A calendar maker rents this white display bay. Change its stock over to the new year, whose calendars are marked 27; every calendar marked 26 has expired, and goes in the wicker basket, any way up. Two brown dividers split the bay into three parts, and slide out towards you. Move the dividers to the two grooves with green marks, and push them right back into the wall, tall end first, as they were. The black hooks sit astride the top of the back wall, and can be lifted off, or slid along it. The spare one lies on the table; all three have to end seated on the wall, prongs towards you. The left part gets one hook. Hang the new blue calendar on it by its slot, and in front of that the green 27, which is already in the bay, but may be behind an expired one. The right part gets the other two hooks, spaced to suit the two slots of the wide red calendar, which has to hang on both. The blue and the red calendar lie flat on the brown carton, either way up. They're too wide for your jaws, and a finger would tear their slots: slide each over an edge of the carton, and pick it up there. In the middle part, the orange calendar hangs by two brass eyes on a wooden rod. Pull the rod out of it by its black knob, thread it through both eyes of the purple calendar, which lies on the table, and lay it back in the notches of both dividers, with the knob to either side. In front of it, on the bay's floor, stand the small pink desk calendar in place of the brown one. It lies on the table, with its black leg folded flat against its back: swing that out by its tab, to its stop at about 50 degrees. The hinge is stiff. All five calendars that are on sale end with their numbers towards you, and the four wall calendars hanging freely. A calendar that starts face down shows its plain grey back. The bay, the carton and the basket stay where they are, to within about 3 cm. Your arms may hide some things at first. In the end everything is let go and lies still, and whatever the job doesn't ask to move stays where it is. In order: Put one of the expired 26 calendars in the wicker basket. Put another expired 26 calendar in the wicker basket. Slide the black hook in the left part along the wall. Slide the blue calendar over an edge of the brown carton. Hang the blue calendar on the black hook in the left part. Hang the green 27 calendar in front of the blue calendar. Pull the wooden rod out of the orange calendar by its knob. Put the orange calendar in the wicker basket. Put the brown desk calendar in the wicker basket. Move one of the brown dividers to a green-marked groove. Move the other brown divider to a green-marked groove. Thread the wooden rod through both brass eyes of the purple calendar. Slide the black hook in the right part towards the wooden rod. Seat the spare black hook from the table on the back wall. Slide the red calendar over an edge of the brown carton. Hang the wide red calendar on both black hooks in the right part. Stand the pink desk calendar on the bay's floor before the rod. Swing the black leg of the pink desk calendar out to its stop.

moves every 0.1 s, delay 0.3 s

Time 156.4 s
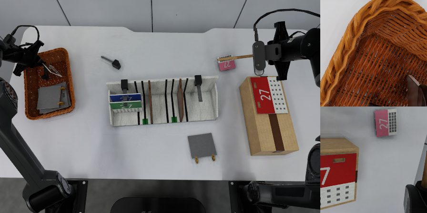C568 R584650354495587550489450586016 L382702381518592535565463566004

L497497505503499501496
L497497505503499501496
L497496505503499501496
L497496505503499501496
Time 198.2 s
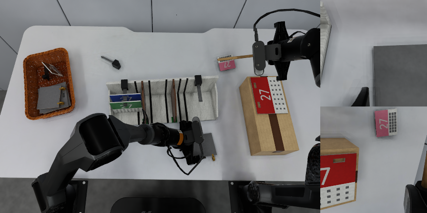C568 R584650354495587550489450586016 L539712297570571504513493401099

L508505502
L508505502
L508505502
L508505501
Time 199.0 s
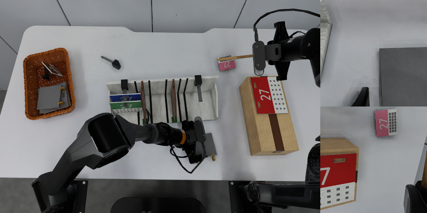C568 R584650354495587550489450586016 L543716299570571505515492401099

L502503497
L501504497
L501503497
L501503497500502501460
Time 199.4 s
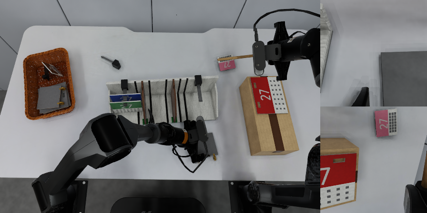C568 R584650354495587550489450586016 L544716299571570505514493401099

L500503497500502501460
L499503497501501501460
L498503498501501501460
L498503498501501501460
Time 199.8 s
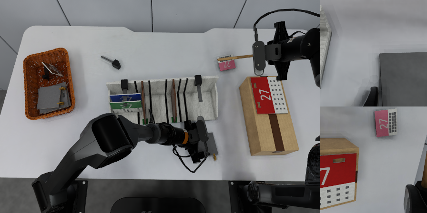C568 R584650354495587550489450586016 L545716299571570505514492401064

L498502498500500501466
L498502500500500501482
L497502502
L497502502
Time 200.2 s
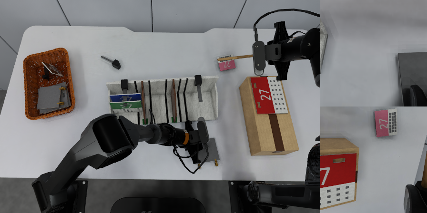C568 R584650354495587550489450586016 L546716298571570504512493401000

L497502502
L497502502
L497502501
L498502500
L498502500
L498502500
L498502500
L498502500
L498502499
L499501500
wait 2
L499499499
L499496499
L500492499500500500514
L501488499500500500508
L504487498500500499529
L506488496500500499525
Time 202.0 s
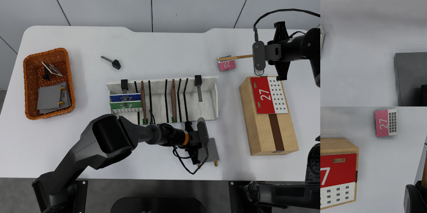C568 R584650354495587550489450586016 L545716298571571504513493401004

L509487495500501497540
L512487492500501497532
L513486490500502496540
L514485489500502496534
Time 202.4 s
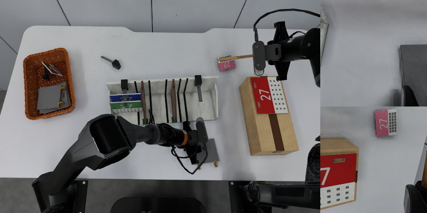C568 R584650354495587550489450586016 L543716298568573505515493401047

L515485489500502495523
L515485490500502495509
L514487493501501495500
L513489495501501495500
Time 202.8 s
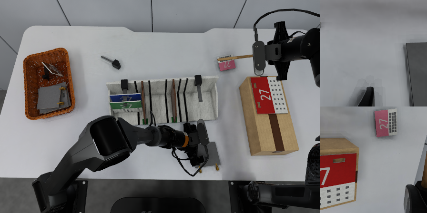C568 R584650354495587550489450586016 L543716295567574504514493401097

L513490497501501495500
L512491497500501495500
L512491497500501495500
L512491497500501495500
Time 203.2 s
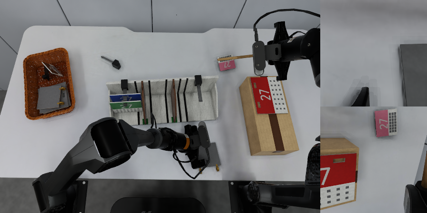C568 R584650354495587550489450586016 L544716294568574504513493401099

L512491497500501495500
L512491497500501495500
L511491497500501495500
L511491497500502496500
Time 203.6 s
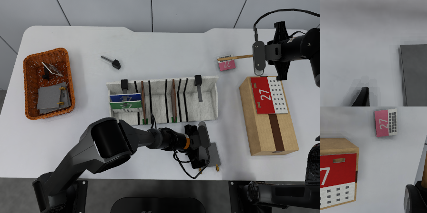C568 R584650354495587550489450586016 L544716294568574505514493401099

L510492498500501496500
L508492500500501497500
L505494500
L503496501
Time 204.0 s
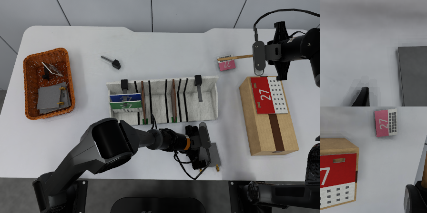C568 R584650354495587550489450586016 L545716293569572504513493401099

L501497501
L500498501
hold
hold
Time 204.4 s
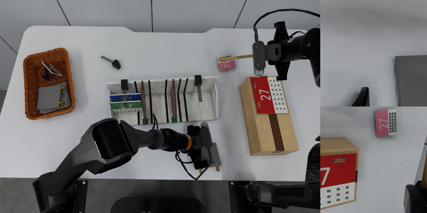C568 R584650354495587550489450586016 L547715293570571503512493401099

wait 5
L500496501
L500494501
L500491500
L499489499
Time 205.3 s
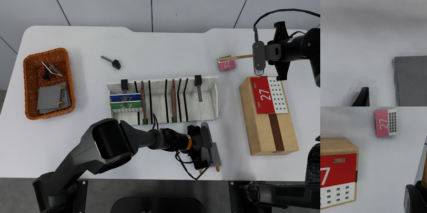C568 R584650354495587550489450586016 L547714293570571503512492401099

L500492495
L500497490
L499503486
L499506485
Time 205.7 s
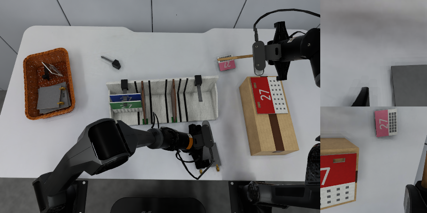C568 R584650354495587550489450586016 L548710293572569503512492401099

L497507488
L496510492500499503500
L495513495500499503500
L494515497500500503500
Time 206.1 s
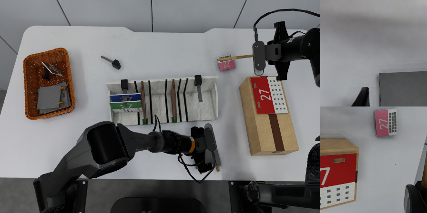C568 R584650354495587550489450586016 L550709289572569503511492401099

L494517496500500503500
L494518495500500503500
L495515496
L495512495
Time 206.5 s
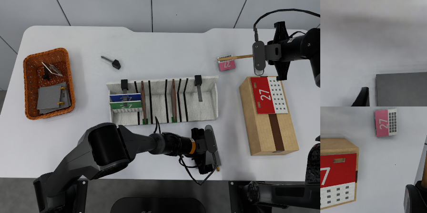C568 R584650354495587550489450586016 L550710289572569504512493401099

L495510494
L495509494
L496509494
L496509494
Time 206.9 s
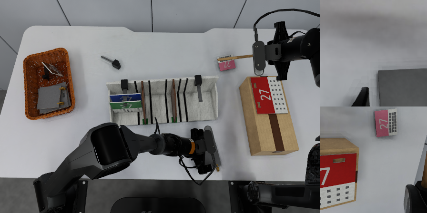C568 R584650354495587550489450586016 L549711289572569504512494401099

L496508496
L497506498
L499503499
hold
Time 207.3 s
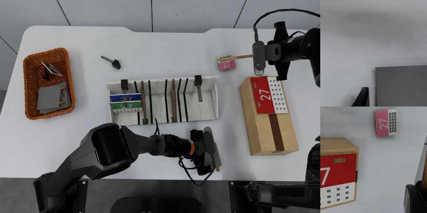C568 R584650354495587550489450586016 L549713288571570504512493401099

hold
hold
hold
L500501500
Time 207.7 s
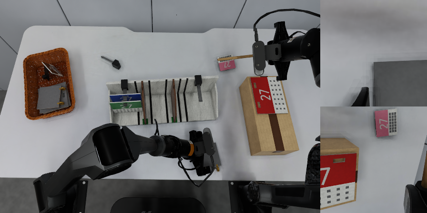C568 R584650354495587550489450586016 L548714288571571504512493401099

L500501500
L500504500
L500505500
L500506501
L500506501
L500505501
L500503501
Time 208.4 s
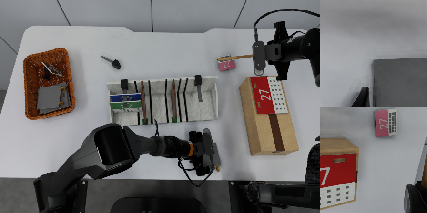C568 R584650354495587550489450586016 L548715288570571503512493401099

hold
hold
hold
hold
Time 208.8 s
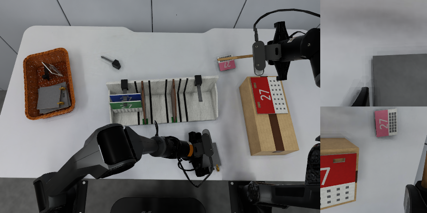C568 R584650354495587550489450586016 L548717288571571503512493401099

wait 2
L500501501
L500502501
L500501501499500501460
L500501501499500501460
L500501502499500501460
L500501502500500501460
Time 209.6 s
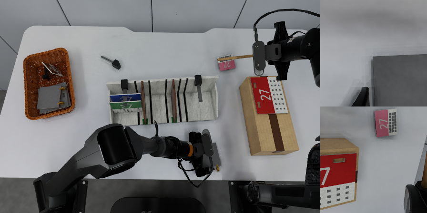C568 R584650354495587550489450586016 L548717288571571503512493401088

L500501502500500501460
hold
hold
L499501501
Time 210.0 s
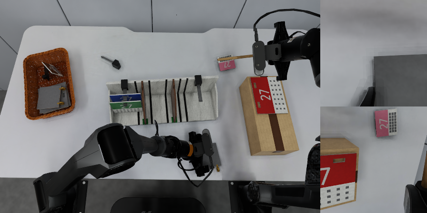C568 R584650354495587550489450586016 L548717288571571503512492401088

L499501501
hold
hold
hold
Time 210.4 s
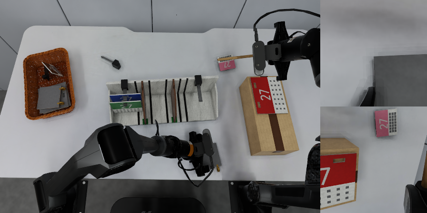C568 R584650354495587550489450586016 L548717288571571502511492401088

hold
R497500497503502498490 L499497500
R494499495506503495490 L499494500
R493502490512504491490 L499487500
R494502488518504487490 L499480500
R496504489522500487490 L501474500
R497504492524497488490 L502470499
R492502496524491491490 L501469498499500497490
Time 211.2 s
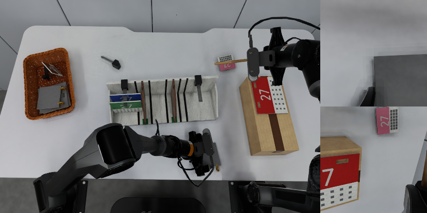C568 R582653350504583556488444582016 L547716288569573503512492401088

R488500498524488494490 L500469498498500497490
R481497500523484498490 L493471502493496495490
R476495500521481501490 L486472507488493493490
R472493500518479503490 L481472511484490491490
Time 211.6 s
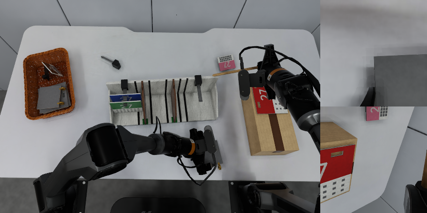C568 R582657347510566574475429566016 L548708288570572503513492401088

R471492499515478505490 L481469511482489489490
R468493497511476508490 L482468509482490487490
R465495495507475510490 L483468507481490487490
R466498494503475512490 L483468507481490487490
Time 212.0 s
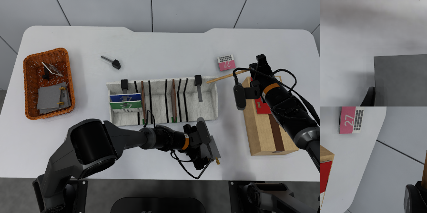C568 R574657347492550586464418544016 L542702293572569502524477406088

R468502494499476512490 L482467507481490487490
R472504494495477512490 L482467507482490486490
R475502496494477512490 L482467508482491486490
R477501497492479512490 L482467508482491486490
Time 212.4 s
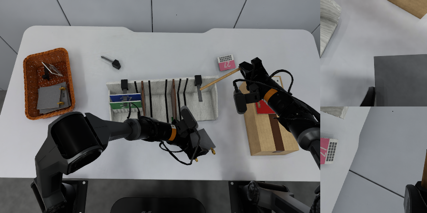C568 R565657346464542584464411529016 L535694298579561500534456417088

R477502496491481511490 L482467508481491486490
R479501491493488508490 L481467507481491486490
R481501487496493504490 L481467507481492485490
R487500490498497502490 L481466507482492485490
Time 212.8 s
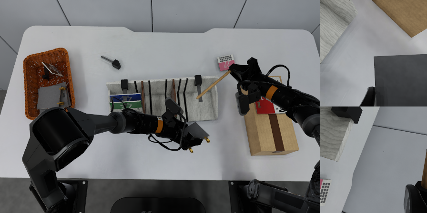C568 R557657346441541569469409527016 L528687303586552500539436433088

R491500493 L482467507483493486490
R495499496 L487473503488496488490
R497498497 L489477501490497489490
R497498497 L490479500492498490490
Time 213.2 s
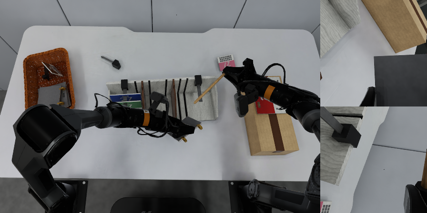C568 R553658343436541565470409529016 L521680308591541501537420454088

R497498497 L491479500492498491490
R498499498 L492479500493498492490
L494481498495499492490
L496484496497500494490
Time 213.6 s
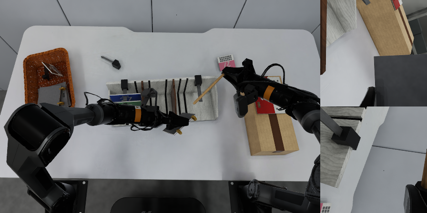C568 R553658343436541565471409529016 L517676310594535502534412465088

L497485496498501494490
L496485497497500494490
L495484498496500493490
L495484498497500493490
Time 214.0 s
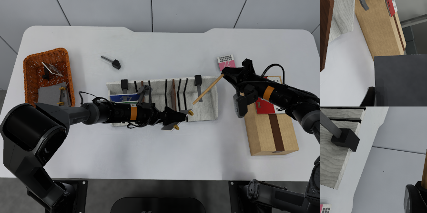C568 R553658343436541565471409529016 L516674311595532503532410471088

L497485496498501494490
L499487494500501495490
L500488494500502496490
L500489494501502496490
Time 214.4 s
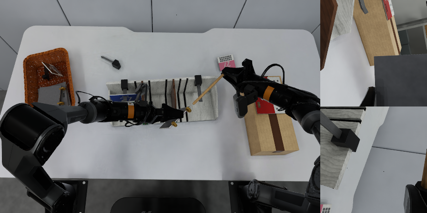C568 R553658343436541565471409529016 L514672313595530504530408476088

L500489494501502496490
L500489495501502496490
L500491496501501496490
L500495497
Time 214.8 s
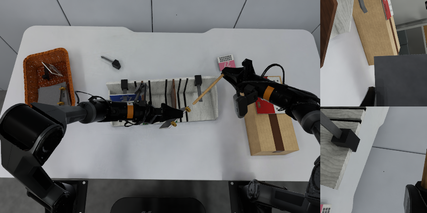C568 R553658343436541565471409529016 L514672312596529504529407477088

L500498498
hold
hold
hold
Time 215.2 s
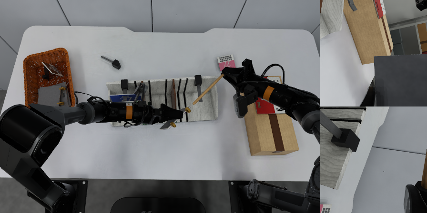C568 R553658343436541565471409529016 L514670311596526502526406476088

hold
hold
hold
hold
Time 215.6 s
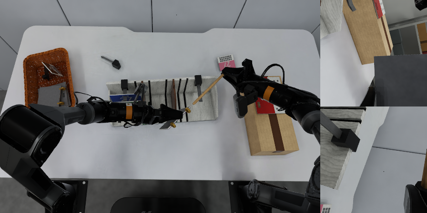C568 R553658343436541565471409529016 L514669311597526503526407475088

hold
R499500499
R499500498
R498499498
R497499497500499501490
R497499497
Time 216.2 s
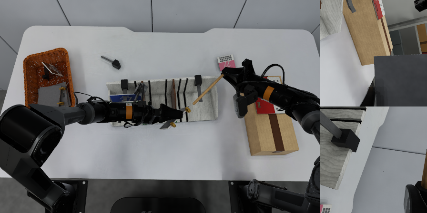C568 R552658342436541564471409529016 L514669311597526503526407476088

R496500496
R496499496
R496499497499499501490
R497499497
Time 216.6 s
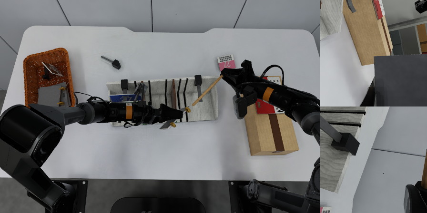C568 R551657341435541564471409529016 L514669311597526503526407476088

R496499497
R495499495
R495500495
R495500495
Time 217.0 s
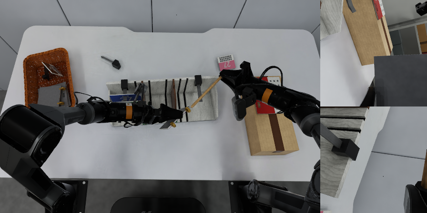C568 R550657340434541563472409529016 L514669311597526503526407476088

R496501496
R494501495
R492501494
R489500491
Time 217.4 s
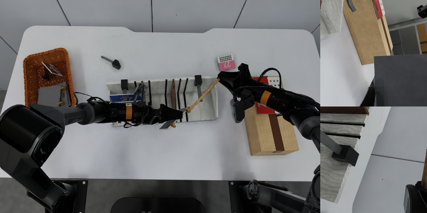C568 R549657338434541563471409529016 L514670311597526503526407475088

R488499488 L500500502
R487500487 L500501502
R489500489 L500501502
R493500493 L500501502
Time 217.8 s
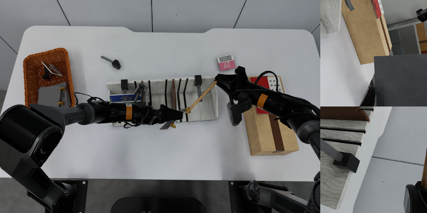C568 R545657335433541562471409529016 L514669310597525502525406475088

R495500496 L500501502
R496500497 L500501502
R496500496
R497500497
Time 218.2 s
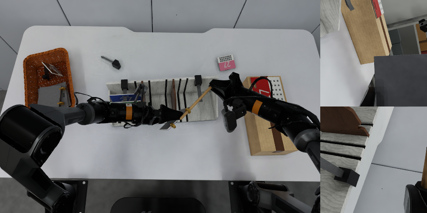C568 R541657331433541561470409528016 L514669310597525502525406475088

hold
R498500499
R497500498
R498500498
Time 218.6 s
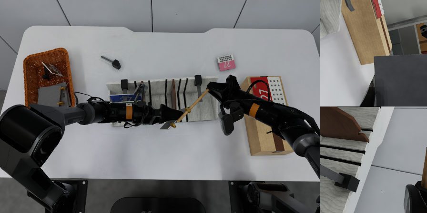C568 R539657329433541562470409528016 L514669311597525502525407475088

hold
R502500502
R502500502
R502500502
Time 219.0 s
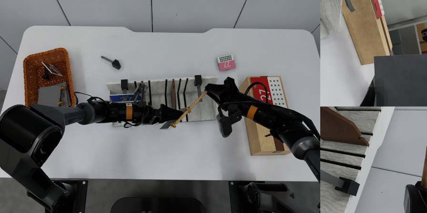C568 R538657328433541562470409528016 L514669311597526503525407475088

R502500502
R501500502
R501500502
hold
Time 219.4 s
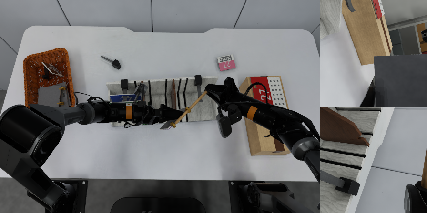C568 R538657328433541562471409529016 L514669311597526503525407475088

hold
hold
R499500499
R498500498
